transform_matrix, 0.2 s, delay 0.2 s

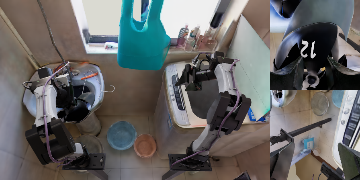R 343 -239 981, 29 66 -69, 11 -74 -66, 87. L 249 351 934, 38 -9 -92, 14 -98 16, 39. Camera -160 24 1664, 57 -1 -82, 1 -100 1
right matrix: 0.950 0.109 0.292 0.343 -0.119 -0.740 0.662 -0.239 0.288 -0.664 -0.690 0.981; gripper: 0.087
left matrix: 0.913 0.137 0.384 0.249 0.186 -0.978 -0.092 0.351 0.363 0.155 -0.919 0.934; gripper: 0.039

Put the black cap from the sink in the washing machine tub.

right matrix: 0.994 0.012 0.106 0.309 -0.084 -0.525 0.847 -0.170 0.066 -0.851 -0.521 0.989
left matrix: 0.831 -0.167 0.531 0.277 -0.031 -0.967 -0.254 0.297 0.556 0.195 -0.808 0.964; gripper: 0.000
